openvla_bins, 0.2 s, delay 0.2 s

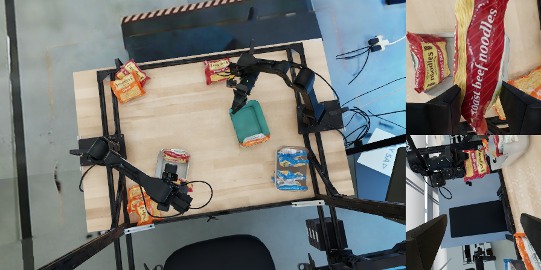R 130 -105 1288, -45 89 -7, 13 14 98, 80. L -133 200 1252, 3 6 100, -19 98 -5, 35. Camera 1448, 0 -15 -99

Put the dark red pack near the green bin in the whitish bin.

128 128 128 128 128 128 255 126 129 128 128 127 126 0
